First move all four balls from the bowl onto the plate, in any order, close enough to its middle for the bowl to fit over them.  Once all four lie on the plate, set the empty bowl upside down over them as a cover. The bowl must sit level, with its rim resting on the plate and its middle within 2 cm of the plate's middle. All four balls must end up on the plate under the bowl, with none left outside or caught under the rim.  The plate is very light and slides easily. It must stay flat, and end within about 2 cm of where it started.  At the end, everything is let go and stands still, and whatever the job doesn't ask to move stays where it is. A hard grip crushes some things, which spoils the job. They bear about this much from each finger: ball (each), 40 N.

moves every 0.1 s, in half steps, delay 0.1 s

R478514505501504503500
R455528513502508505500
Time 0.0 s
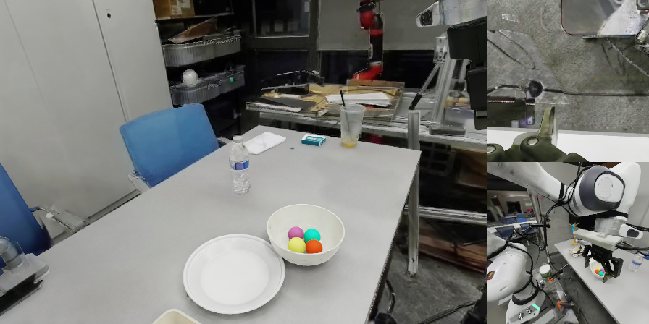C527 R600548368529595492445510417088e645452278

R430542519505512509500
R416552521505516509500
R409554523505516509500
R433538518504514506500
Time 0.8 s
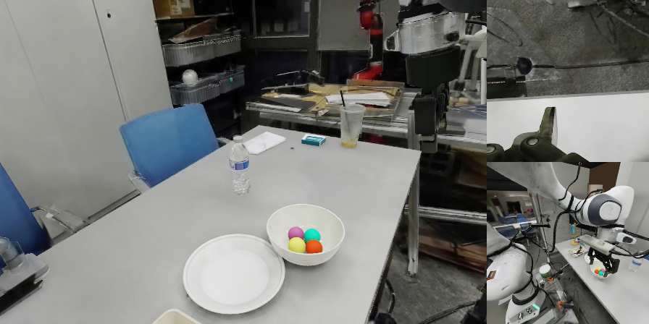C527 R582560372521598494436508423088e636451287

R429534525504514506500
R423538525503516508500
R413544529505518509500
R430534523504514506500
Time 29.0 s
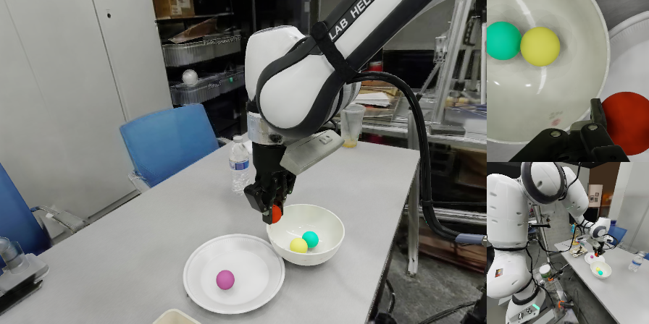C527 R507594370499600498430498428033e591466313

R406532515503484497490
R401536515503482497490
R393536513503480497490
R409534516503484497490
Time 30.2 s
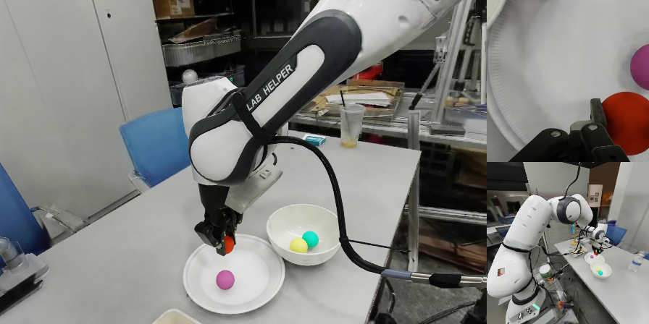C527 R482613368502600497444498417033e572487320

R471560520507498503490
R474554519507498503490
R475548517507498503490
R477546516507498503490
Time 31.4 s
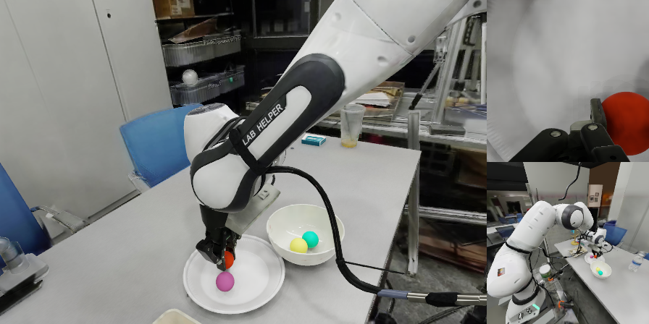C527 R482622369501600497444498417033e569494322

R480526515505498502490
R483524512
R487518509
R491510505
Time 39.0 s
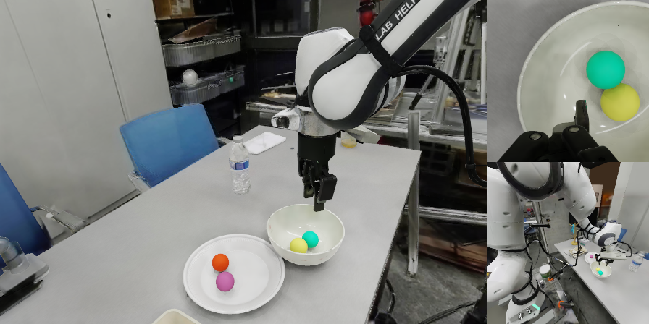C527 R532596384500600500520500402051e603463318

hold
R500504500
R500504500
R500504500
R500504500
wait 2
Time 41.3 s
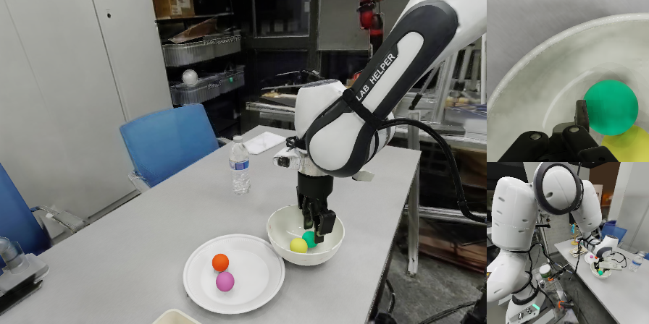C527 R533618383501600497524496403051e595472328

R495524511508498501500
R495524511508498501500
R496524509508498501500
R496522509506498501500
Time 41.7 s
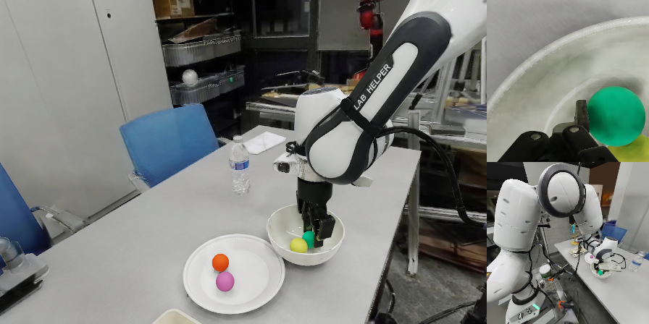C527 R533622383501600497524497403051e593474329

R494516508506498501500
R493510510508498501500
R495504511508498501500
R496502509508500501500
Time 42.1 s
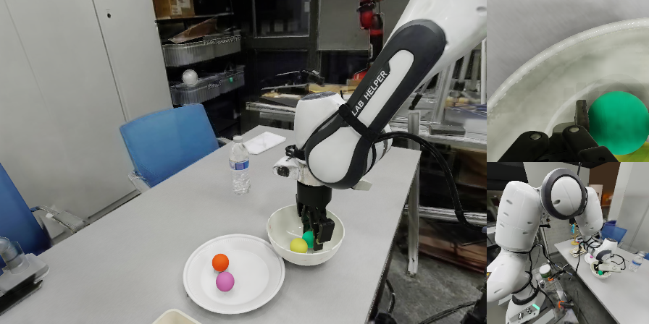C527 R533624383501600497524496403051e593475330

R496502509508500501500
R496502509508500501500
R498502505
hold
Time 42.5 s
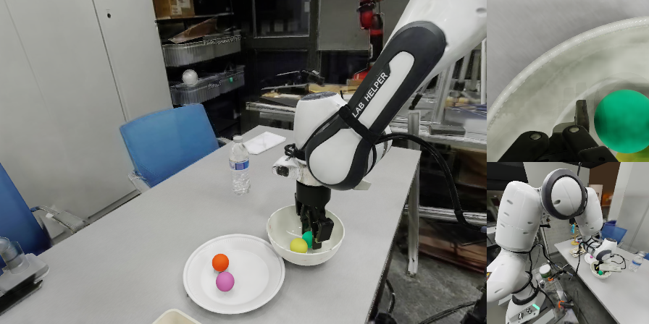C527 R532624384500600499526499403051e592476330

hold
R503500497
R504500495
R504500495
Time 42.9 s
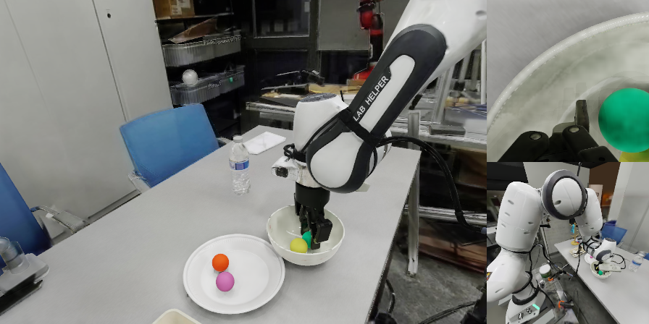C527 R532624385500600500525500403051e592476330

R503498497
R503498497
R503496499
R501496498
R500496500
R500496500
R500496500
R500496500
R500496500
R500496500
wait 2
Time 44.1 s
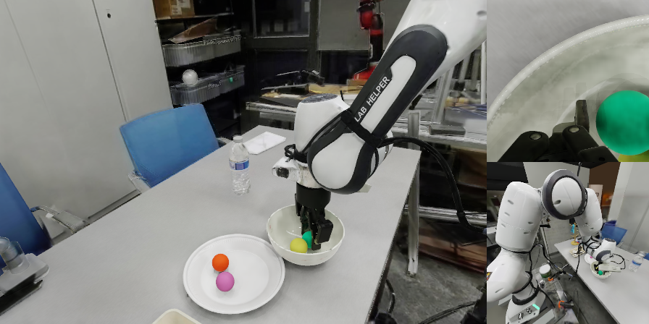C527 R532624385500600500524500403051e592476330

hold
hold
hold
R503500497498500499467
R501500498498500499467
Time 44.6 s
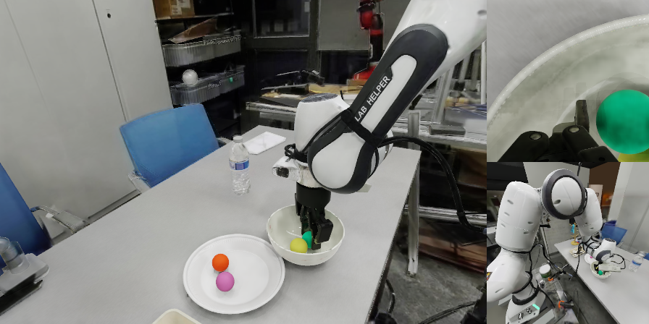C527 R532624385500600500524500403047e592476330

R501500498498500499471
R501500498498500499481
R501500498498500499485
R501500498498500499485
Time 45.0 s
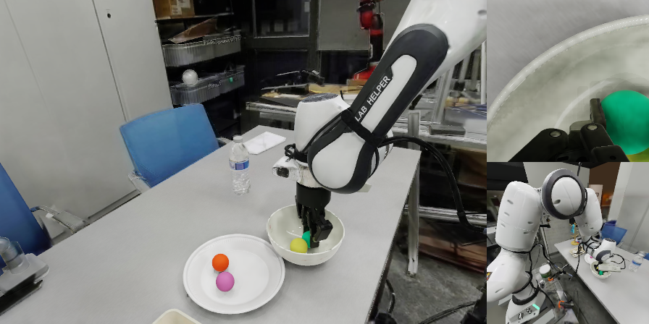C527 R532624384500600500524500403033e592476330

R501500498498500499485
hold
hold
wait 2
R499474502
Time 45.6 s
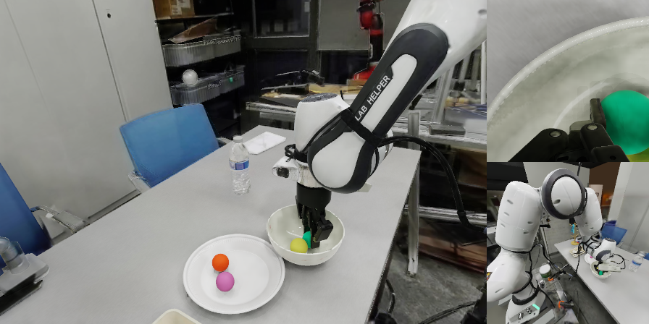C527 R532624384501600500524500403033e592475330

R499448502
R497406501
R497372501
R499352497
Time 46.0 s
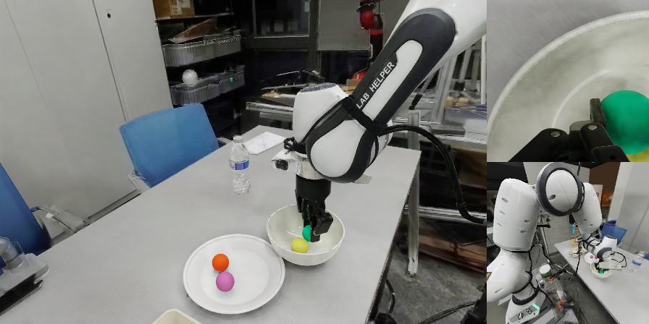C527 R532615385502600500524499403033e595471326

R499346493
R481380478500514504490
R464418464500526504490
R445468451499538502490
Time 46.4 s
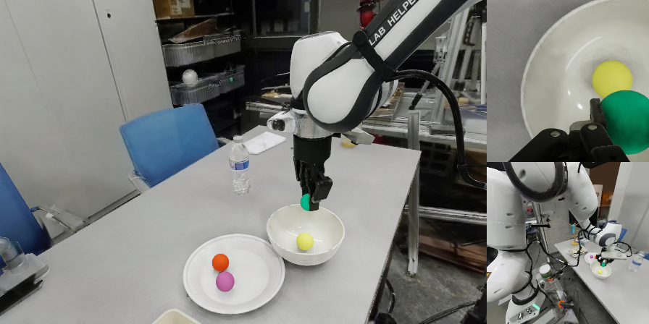C527 R529594384501600500520500402033e601463318

R431502443499546502490
R421520442499550502490
R416526449499552502490
R412530456499552502490
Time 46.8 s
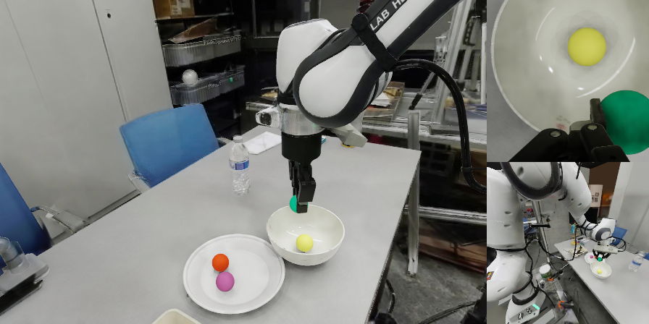C527 R521593374501600500497500400033e600462315

R409532463499552502490
R407534467499552502490
R405534468499554502490
R405538468500554500490
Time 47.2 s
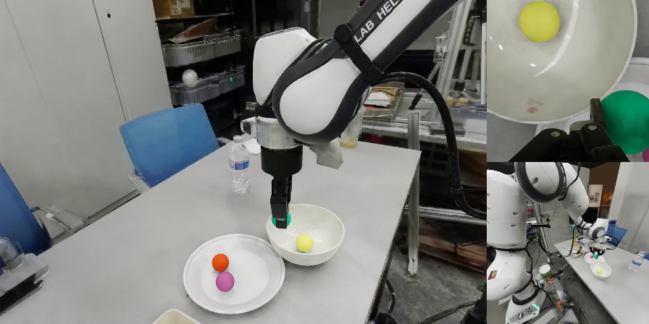C527 R510595366500600500472500404033e594465314

R406542466500554500490
R417564474500544500490
R431584482500536500490
R446590493500528500490
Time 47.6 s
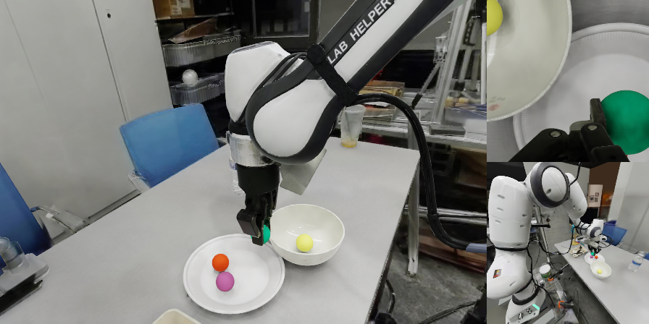C527 R501599360501600500453500412033e588469314

R456598504501518503490
R464596512502512505490
R469588515502506505490
R472578514502504505490
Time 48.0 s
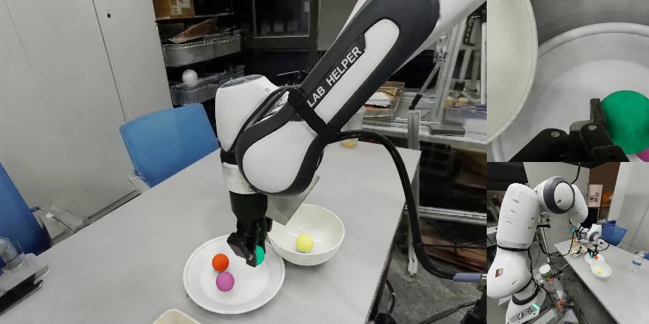C527 R498611358502600499446500416033e582474316

R473564512503504503490
R473554512505504504490
R473546512505504504490
R475542513505504504490
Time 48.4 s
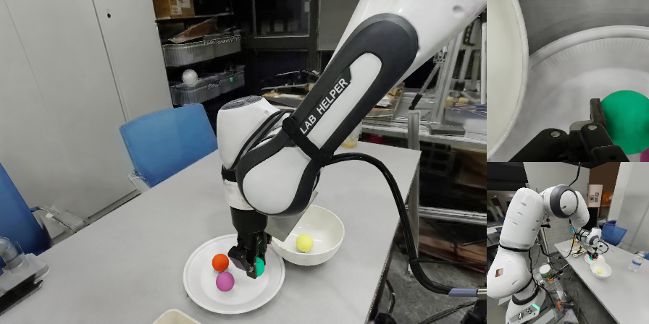C527 R498618358502600498446500416033e578479318

R477540512505502504490
R477538512505502504490
R477540512505502504490
R477538512505502504490
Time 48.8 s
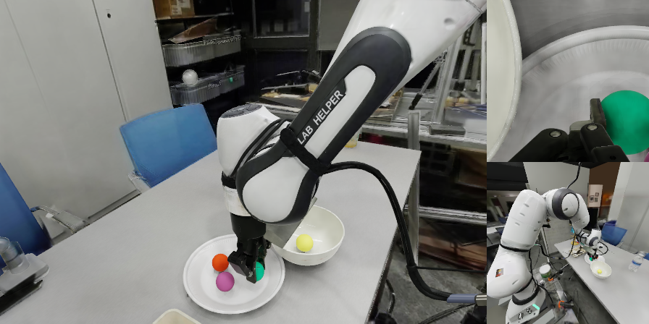C527 R498621358502600498445500416033e577480319

R477532512505502504490
R479528512505502504490
R479522512505502504490
R479520512505502504490
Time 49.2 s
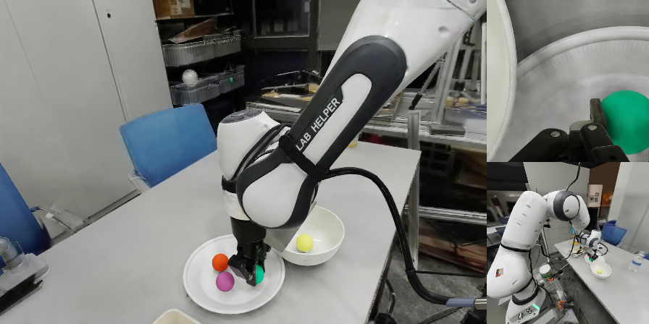C527 R498623359502600498445499416033e576482319

R480520511505502504490
R480520511505502504490
R483520508
R487514505
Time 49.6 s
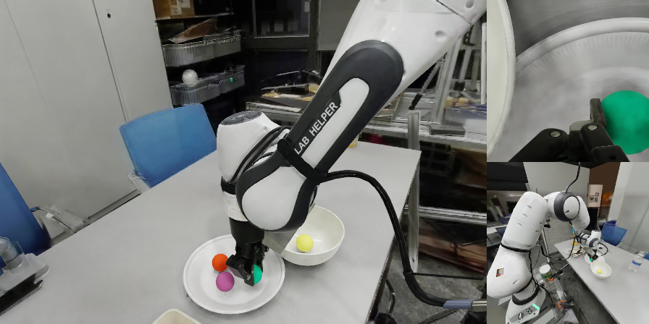C527 R496624359501600499445500416033e575482319

R492508503
R497500503
hold
hold
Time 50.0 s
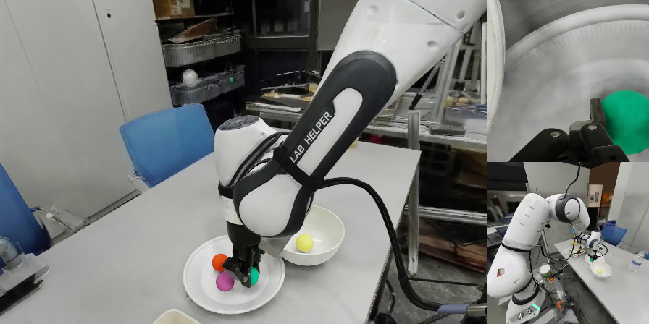C527 R495626360500600500445500417033e574484319

hold
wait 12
R503500499500500500518
R503500497500500500518
R503500497500500500518
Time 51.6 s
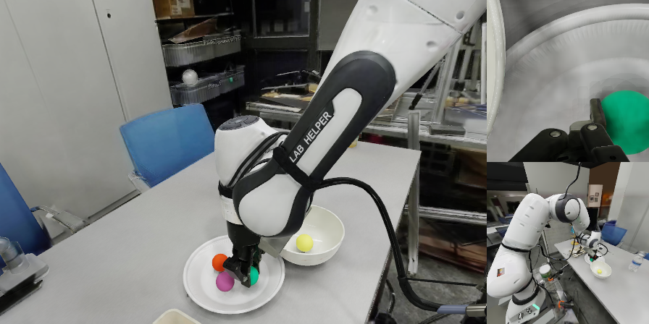C527 R495626360500600500444500417038e574484319

R503500499500500500508
R501498498
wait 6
R500472500
R501446498
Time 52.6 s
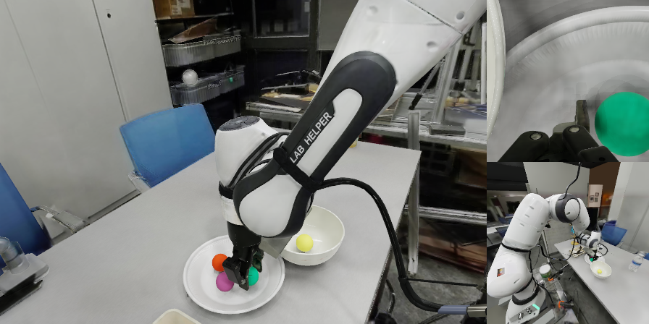C527 R495626360500600500444500417051e575483319

R501406498
R506374496
R522360499
R536356503
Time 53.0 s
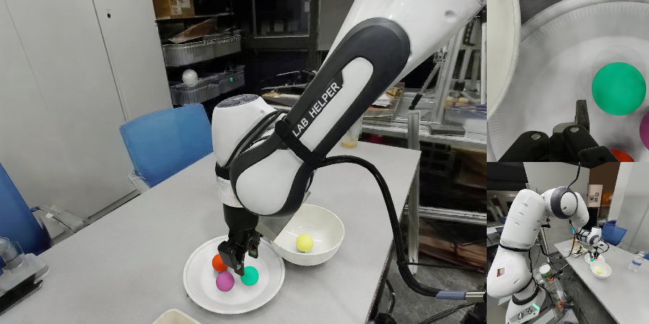C527 R493611361498600502444500417051e579477316

R562396517495498496500
R582438532495498496500
R594472540495498496500
R598492546496498494500
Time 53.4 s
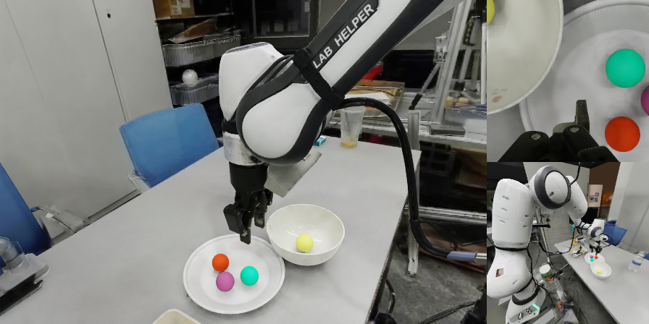C527 R501598366498600501443500418051e588469314

R595496547497496497500
R591494547
R582492546
R573492542
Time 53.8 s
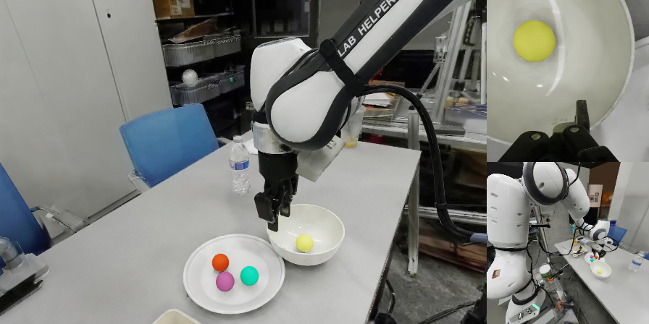C527 R515598373500600500444500417051e593466315

R561492536
R549492528
R538492524
R530494520
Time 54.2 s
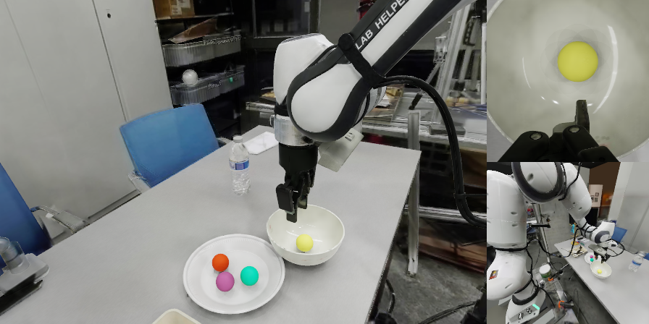C527 R523597378501600500444500417051e597464315

R524494520
R520494518
R519494517
R517494516
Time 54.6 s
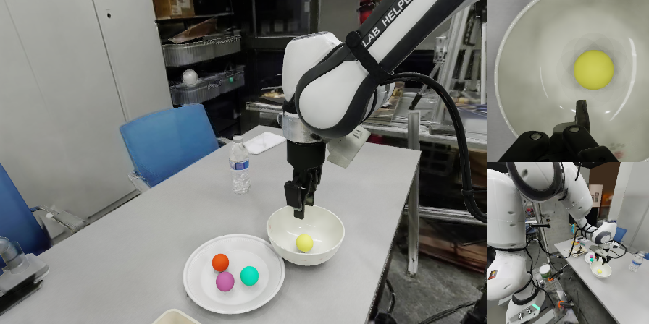C527 R526597379500600500444500417051e598463315

R517494516
R515494516
R509494513
R506496511
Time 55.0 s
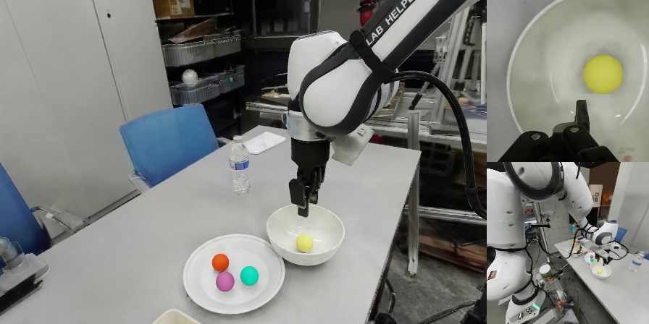C527 R528597381500600500444500417051e599463315

R502496510
R500496509
R500496509
R500496509
R501496507
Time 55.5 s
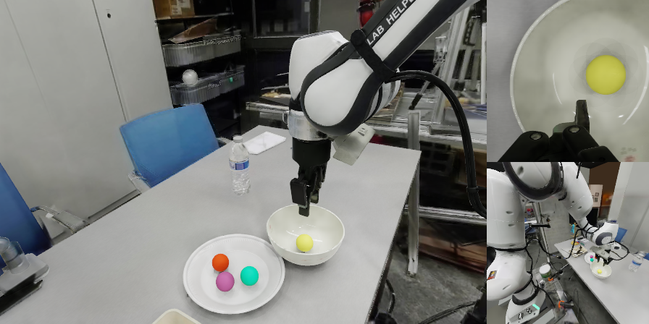C527 R529597381500600500444500417051e599463315

R500496504
R498498504
R499498502
hold
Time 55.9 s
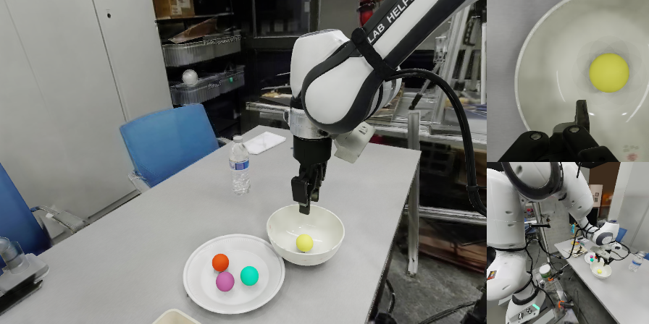C527 R529596382500600500445500417051e600463315

hold
R497522501
R496544500
R493574501
R491600500
R490600502
